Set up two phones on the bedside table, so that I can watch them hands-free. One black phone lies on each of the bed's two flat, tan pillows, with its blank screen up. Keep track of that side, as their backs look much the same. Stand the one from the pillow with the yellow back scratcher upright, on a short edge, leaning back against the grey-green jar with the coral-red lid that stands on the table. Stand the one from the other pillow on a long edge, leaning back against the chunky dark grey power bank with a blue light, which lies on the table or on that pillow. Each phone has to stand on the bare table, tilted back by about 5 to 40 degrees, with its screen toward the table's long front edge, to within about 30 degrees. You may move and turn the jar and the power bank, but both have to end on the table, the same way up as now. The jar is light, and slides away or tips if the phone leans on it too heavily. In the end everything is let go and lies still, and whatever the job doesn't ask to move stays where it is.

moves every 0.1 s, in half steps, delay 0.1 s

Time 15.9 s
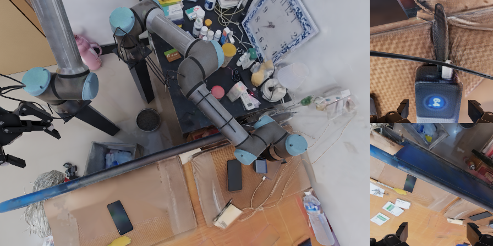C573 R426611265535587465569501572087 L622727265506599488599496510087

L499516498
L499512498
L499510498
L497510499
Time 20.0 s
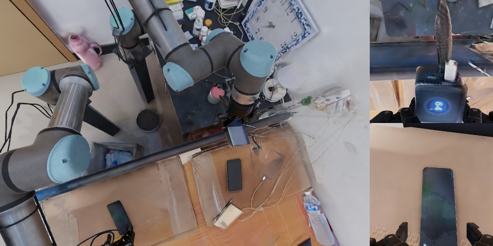C573 R441733185482586547591496542087 L557653294513594469596496528062

R497514503 L402566723496496499490
R499508503 L405574720
R499506503 L407582719
R501504502 L408592715497498499490
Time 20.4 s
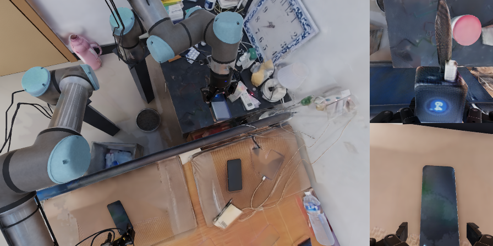C573 R441735185482586547591496542087 L546661321514594468595496530062

L411600712
L415616704
L417628697
L427648677
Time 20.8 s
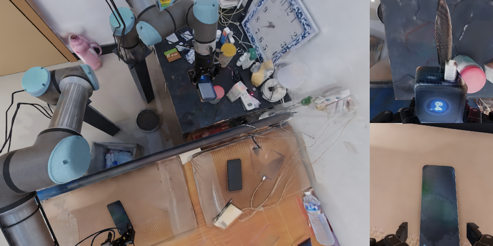C573 R441736185482586548591495542087 L535673347514593467595496531062

L434666658
L450668619
L463666586
L476640554
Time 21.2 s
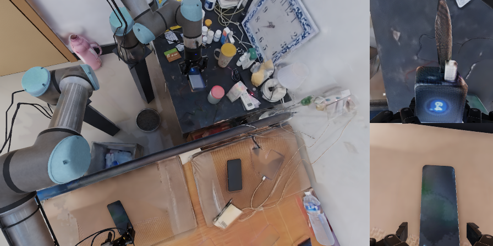C573 R441736185482586548591495542087 L527692366514593467595496531062

L485614530
L491576518
L494546508
L497524505
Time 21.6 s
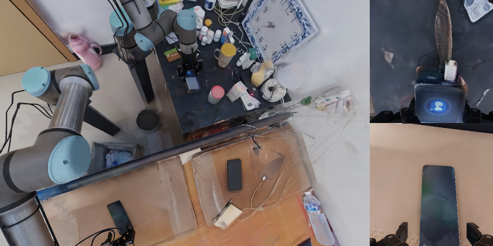C573 R441736185482586548591495542087 L525706370514593467595496531062

L497512503
L498504501
hold
hold
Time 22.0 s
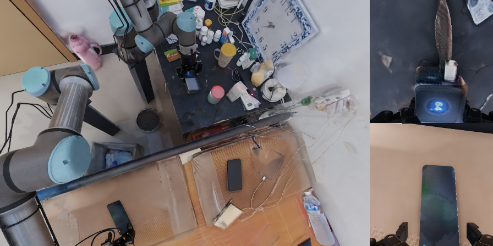C573 R441736185482586548591495542087 L525709371514593467595496531062

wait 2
L500502500
L500504500
L500504500
L500506500
L500506500
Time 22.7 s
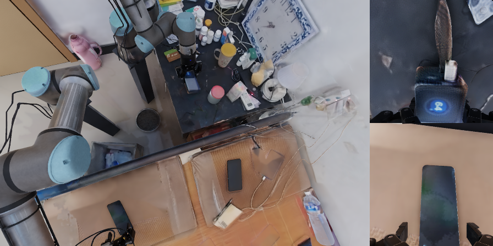C573 R441736185482586548591495542087 L525709371515593467595496531062

L500506500
L500506500
L500506500
L500506500
